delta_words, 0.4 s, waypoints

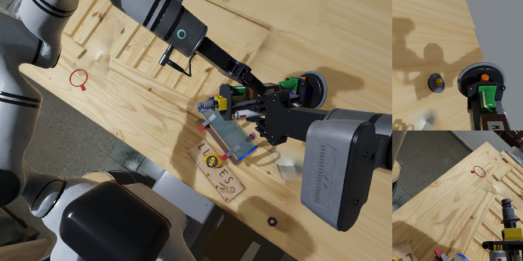R 72 366 105, -56 73 39, -3 -49 87, 15. L 72 364 159, 75 57 -34, 33 -76 -56, 30. Camera 763, -10 97 20, 99 10 0

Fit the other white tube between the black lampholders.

R left 2 down 3 away 2 tipaway 0 close 15 L left 1 up 1 tipaway 0 close 30
